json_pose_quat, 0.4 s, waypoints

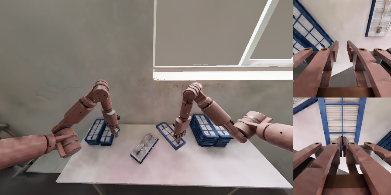R 434 -181 91, 0 0 -100, 53 -85 0, 2. L 456 208 129, 0 0 -100, -60 -80 -1, 21. Base. Camera 54 0 645, 85 2 -53, 1 -100 -2
{"right": {"position": [0.434, -0.181, 0.091], "rotation": [0.002, -0.961, -0.278, -0.001], "gripper": 0.002}, "left": {"position": [0.456, 0.208, 0.129], "rotation": [0.003, -0.950, 0.314, -0.002], "gripper": 0.021}, "base": [0.000, 0.000, 0.000]}

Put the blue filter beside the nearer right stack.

{"right": {"position": [0.452, -0.244, 0.072], "rotation": [0.001, -0.999, -0.037, -0.001], "gripper": 0.000}, "left": {"position": [0.477, 0.279, 0.126], "rotation": [0.004, -0.998, 0.068, -0.001], "gripper": 0.022}}
